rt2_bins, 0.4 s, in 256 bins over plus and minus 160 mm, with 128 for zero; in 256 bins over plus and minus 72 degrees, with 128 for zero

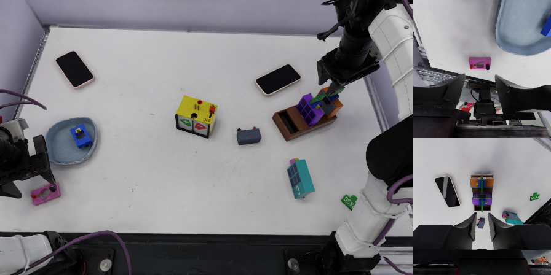R 404 -314 176, 14 -31 -94, -92 -39 0, 32. L 173 405 62, 0 0 -100, 41 -91 0, 80. Camera -2 8 698, 44 -3 -90, 0 -100 3

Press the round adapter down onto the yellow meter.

0 128 128 128 128 128 128 169 132 129 111 129 126 128 44
